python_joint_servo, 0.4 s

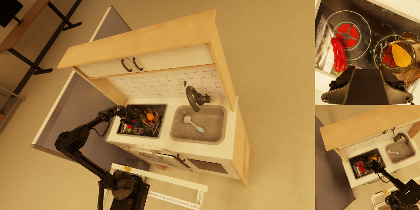R joints 19 13 29 3 37 -8, 293 100 61, 16 8 -98, 41 -91 -1, 40. Camera 16 -499 744, 40 54 -74, 29 -84 -46
arm.servo_j([0.323, 0.221, 0.512, 0.047, 0.649, -0.140])
arm.gripper.move(0.040)

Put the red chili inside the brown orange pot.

arm.servo_j([0.453, 0.145, 0.620, 0.004, 0.511, -0.003])
